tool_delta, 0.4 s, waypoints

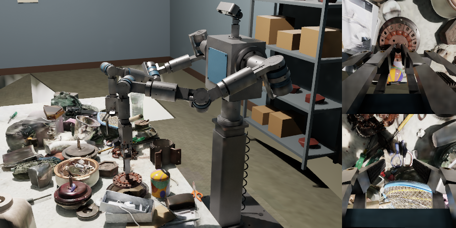R -315 836 1985, -1 100 1, -100 -1 5, 69. L -186 776 1447, 0 100 1, -34 0 94, 13. Camera 909, 0 34 94, 100 0 0

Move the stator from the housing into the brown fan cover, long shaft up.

R500500500501500500501 L501501512501500499487
